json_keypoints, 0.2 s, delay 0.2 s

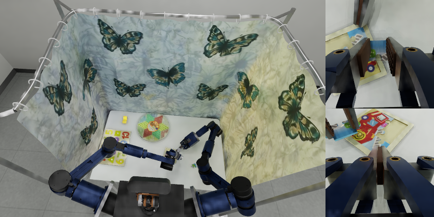R 409 -164 22, -38 67 -64, 87 49 0, 0. L 351 -157 48, 32 -20 -93, -52 -86 1, 21. Camera -146 -44 1390, 57 2 -82, 6 -100 2
{"right": {"points": [454.4, -244.6, 98.5, 400.6, -169.0, 21.7, 418.1, -159.2, 21.8]}, "left": {"points": [312.9, -132.1, 159.4, 340.4, -174.3, 48.6, 361.9, -138.9, 48.1]}}

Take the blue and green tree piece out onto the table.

{"right": {"points": [453.5, -245.1, 97.7, 399.3, -170.6, 20.3, 416.7, -160.7, 20.1]}, "left": {"points": [284.5, -155.5, 162.9, 307.3, -202.4, 53.1, 332.3, -173.6, 52.7]}}
